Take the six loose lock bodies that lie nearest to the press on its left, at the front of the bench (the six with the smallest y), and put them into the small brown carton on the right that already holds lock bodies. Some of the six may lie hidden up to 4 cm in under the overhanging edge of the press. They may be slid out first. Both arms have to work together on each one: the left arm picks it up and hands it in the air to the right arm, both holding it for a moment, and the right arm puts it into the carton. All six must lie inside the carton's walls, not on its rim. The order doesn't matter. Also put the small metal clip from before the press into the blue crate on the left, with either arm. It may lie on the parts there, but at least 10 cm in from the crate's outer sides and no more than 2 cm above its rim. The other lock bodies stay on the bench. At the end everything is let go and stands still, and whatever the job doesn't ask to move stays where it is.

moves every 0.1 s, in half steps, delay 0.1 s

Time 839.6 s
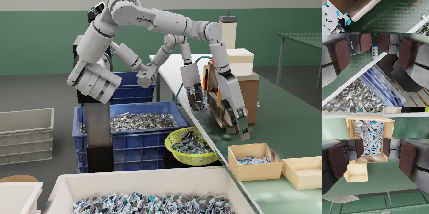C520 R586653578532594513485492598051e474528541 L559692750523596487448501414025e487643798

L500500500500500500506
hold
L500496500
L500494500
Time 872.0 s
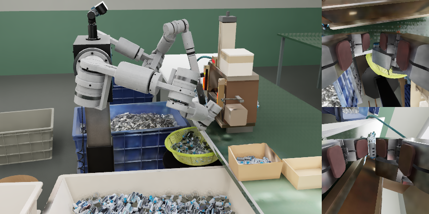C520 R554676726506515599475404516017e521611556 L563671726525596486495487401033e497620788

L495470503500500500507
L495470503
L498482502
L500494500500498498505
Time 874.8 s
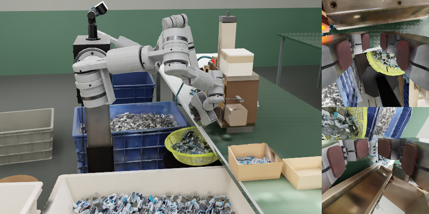C520 R551681692489554583457422545016e515572552 L562664726525596486495487401038e497616788

R589488264440514483500e421370474
R601464250442522481500e411380475
R605442240447528478500e402394476 L500500500500500500505
R596422243453534479500e401410475
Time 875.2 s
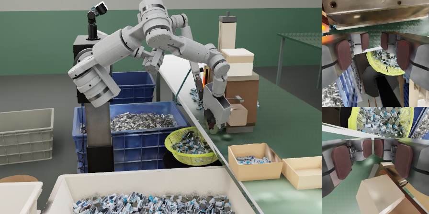C520 R569677641506585553458454578017e499546547 L562664726525596486495487401040e497616788

R580410267460536482500e406430478
R563408293468534483500e416446482
R545414329474530482500e426458483 L500500500500500500508
R529432369482524487500e443472486
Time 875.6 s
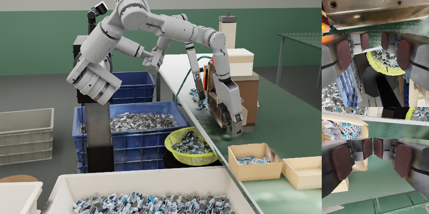C520 R584660592527594522477484596017e481532542 L562664726525596486495487401040e497616788

R515458427491512493500e467484493
R506484475496504497500e486494498
R499498494 L500500500500500500505
hold
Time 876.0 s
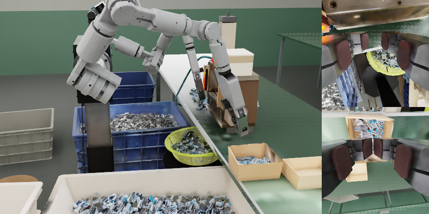C520 R587653578533594513484491598017e474528541 L562664726525596486495487401039e497616788

hold
L500500500500500500506
hold
hold
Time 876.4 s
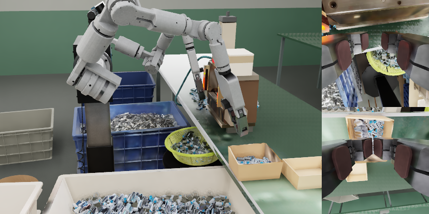C520 R587653578533594513484491598017e474528541 L562664726525596486495487401039e497616788

hold
L500500500500500500507
hold
hold
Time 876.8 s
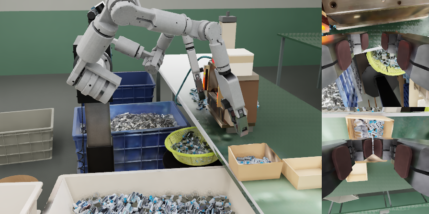C520 R587653578533594513484491598017e474528541 L562664726525596486495487401039e497616788

hold
L500500500500500500507
hold
hold
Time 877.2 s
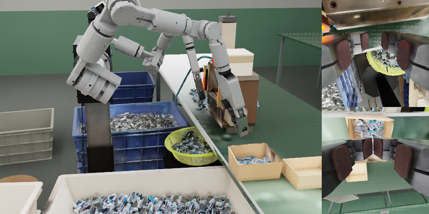C520 R587653578533594513484491598017e474528541 L562664726525596486495487401037e497616788

hold
L500500500500500500507
hold
hold
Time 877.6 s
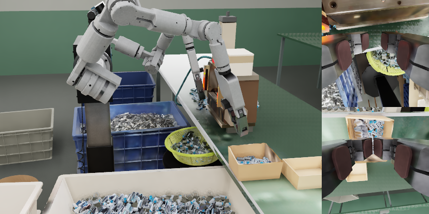C520 R587653578533594513484491598017e474528541 L562664726525596486495487401035e497616788

L500500500500500500506
hold
hold
hold
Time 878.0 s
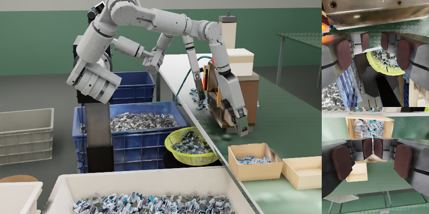C520 R587653578533594513484491598017e474528541 L562664726525596486495487401035e497616788

L500500500500500500506
hold
hold
hold
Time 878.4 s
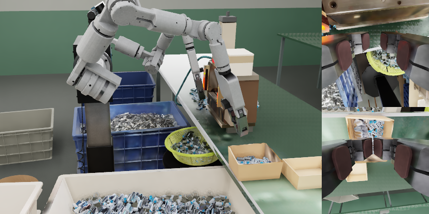C520 R587653578533594513484491598017e474528541 L562664726525596486495487401034e497616788

L500500500500500500507
hold
hold
hold
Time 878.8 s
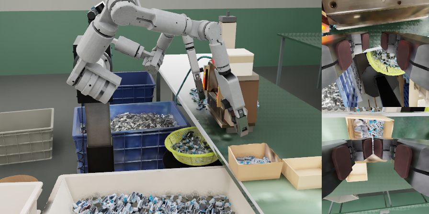C520 R587653578533594513484491598017e474528541 L562664726525596486495487401034e497616788

L500500500500500500508
hold
hold
hold
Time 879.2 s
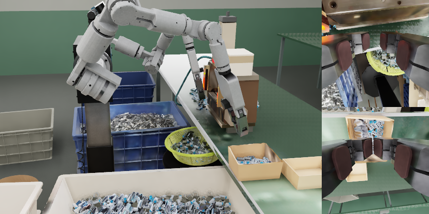C520 R587653578533594513484491598017e474528541 L562664726525596486495487401033e497616788

L500500500500500500508
hold
hold
hold
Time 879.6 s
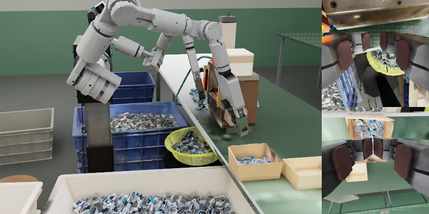C520 R587653578533594513484491598017e474528541 L562664726525596486495487401033e497616788

L500500500500500500507
hold
hold
hold
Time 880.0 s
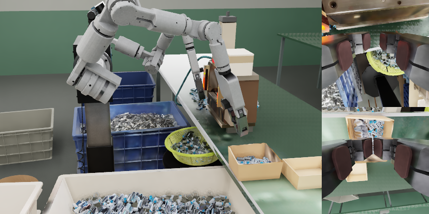C520 R587653578533594513484491598017e474528541 L562664726525596486495487401034e497616788

L500500500500500500505
hold
hold
L500500500500500500508
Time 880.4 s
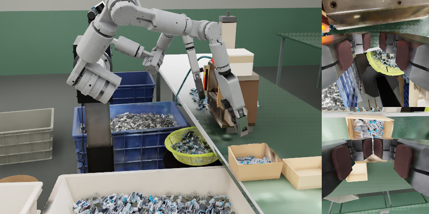C520 R587653578533594513484491598017e474528541 L562664726525596486495487401035e497616788

hold
hold
hold
L500500500500500500506
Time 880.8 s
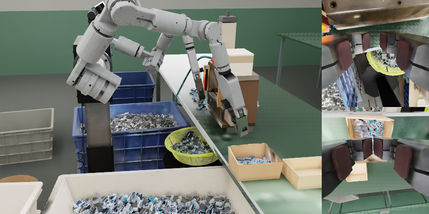C520 R587653578533594513484491598017e474528541 L562664726525596486495487401037e497616788

hold
hold
hold
L500500500500500500508
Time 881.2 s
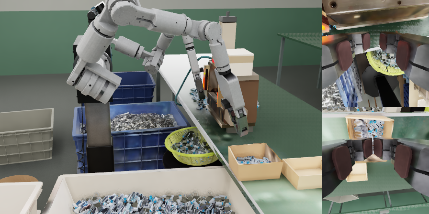C520 R587653578533594513484491598017e474528541 L562664726525596486495487401036e497616788

hold
hold
hold
L500500500500500500506
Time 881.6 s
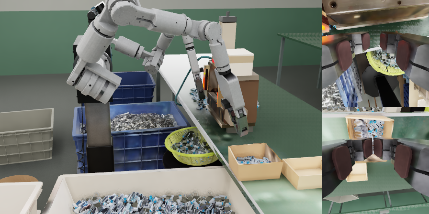C520 R587653578533594513484491598017e474528541 L562664726525596486495487401038e497616788

hold
hold
L500500500500500500505
L500500500500500500505
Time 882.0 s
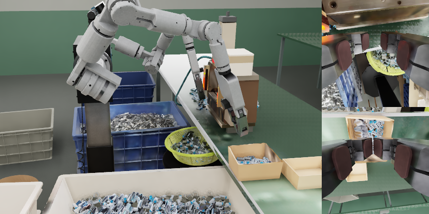C520 R587653578533594513484491598017e474528541 L562664726525596486495487401039e497616788

hold
hold
L500500500500500500507
hold
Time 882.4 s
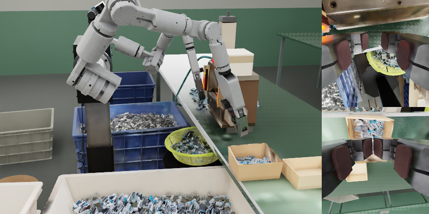C520 R587653578533594513484491598017e474528541 L562664726525596486495487401040e497616788

hold
hold
L500500500500500500508
hold
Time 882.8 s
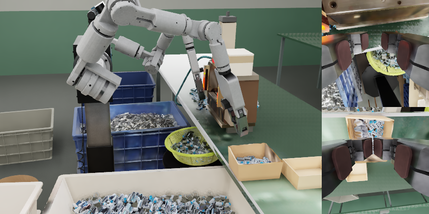C520 R587653578533594513484491598017e474528541 L562664726525596486495487401040e497616788

hold
hold
L500500500500500500505
hold
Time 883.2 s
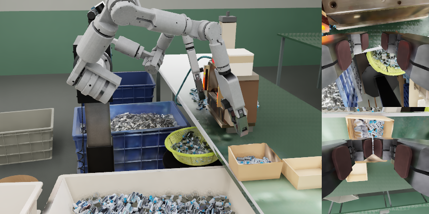C520 R587653578533594513484491598017e474528541 L562664726525596486495487401039e497616788

hold
L500500500500500500508
hold
hold
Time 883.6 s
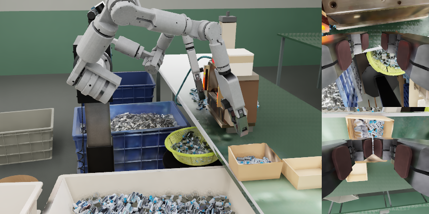C520 R587653578533594513484491598017e474528541 L562664726525596486495487401036e497616788

hold
L500500500500500500506
hold
hold
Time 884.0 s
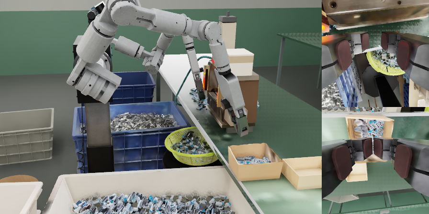C520 R587653578533594513484491598017e474528541 L562664726525596486495487401035e497616788

L500500500500500500505
hold
hold
hold
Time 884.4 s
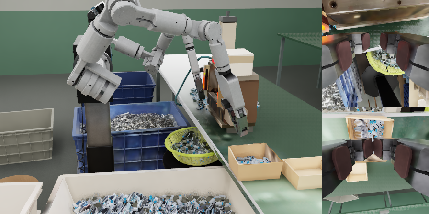C520 R587653578533594513484491598017e474528541 L562664726525596486495487401033e497616788

L500500500500500500509
hold
hold
hold
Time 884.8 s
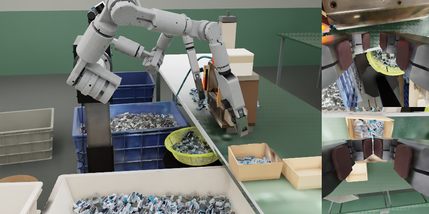C520 R587653578533594513484491598017e474528541 L562664726525596486495487401034e497616788

L500500500500500500505
hold
hold
L500500500500500500505
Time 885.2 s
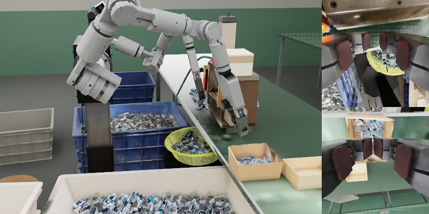C520 R587653578533594513484491598017e474528541 L562664726525596486495487401034e497616788

L500500500500500500506
hold
hold
hold
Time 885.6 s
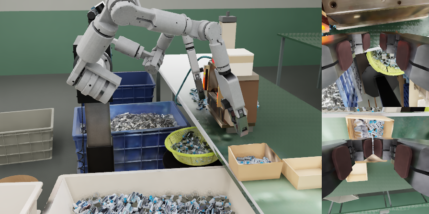C520 R587653578533594513484491598017e474528541 L562664726525596486495487401034e497616788

L500500500500500500505
hold
hold
L500500500500500500505
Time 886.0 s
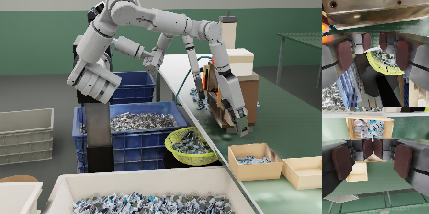C520 R587653578533594513484491598017e474528541 L562664726525596486495487401034e497616788

L500500500500500500505
hold
hold
L500500500500500500505
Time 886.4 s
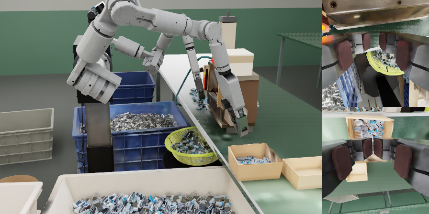C520 R587653578533594513484491598017e474528541 L562664726525596486495487401035e497616788

hold
hold
hold
L500500500500500500508
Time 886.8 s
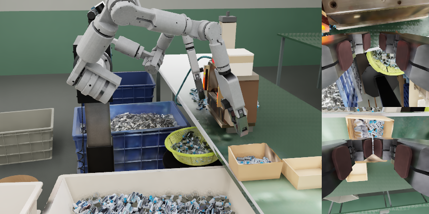C520 R587653578533594513484491598017e474528541 L562664726525596486495487401035e497616788

hold
hold
hold
L500500500500500500506
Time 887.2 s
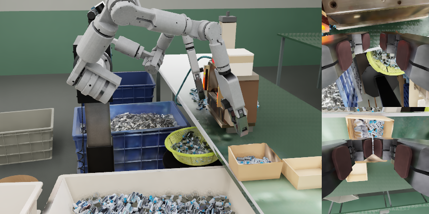C520 R587653578533594513484491598017e474528541 L562664726525596486495487401037e497616788

hold
hold
L500500500500500500508
hold
